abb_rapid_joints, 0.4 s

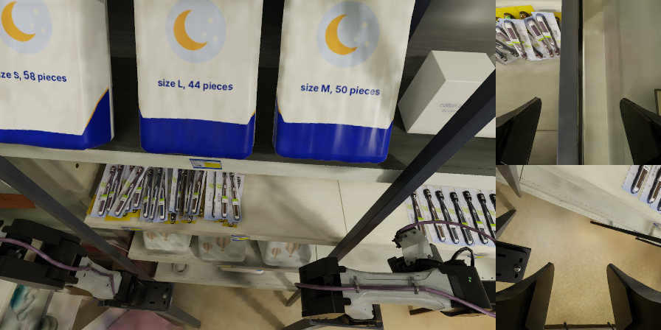R joints -88 49 54 -86 -37 -112, 80 -442 171, 60 -11 -79, 33 -87 37, 58. L joints 91 93 89 -86 29 -89, 108 589 214, 49 0 -87, 0 100 0, 87. Camera -110 -17 912, 55 3 -84, 7 -100 2
T_ROB_R: MoveAbsJ [-87.7,48.9,54.2,-85.8,-36.6,-111.5], vmax, fine, tool0;
T_ROB_R: g_MoveTo 58.4;
T_ROB_L: MoveAbsJ [91.0,92.9,88.5,-86.5,29.0,-88.5], vmax, fine, tool0;
T_ROB_L: g_MoveTo 87.0;

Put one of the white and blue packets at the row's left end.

T_ROB_R: MoveAbsJ [-66.6,33.6,48.6,-88.2,-29.5,-105.0], vmax, fine, tool0;
T_ROB_R: g_MoveTo 58.3;
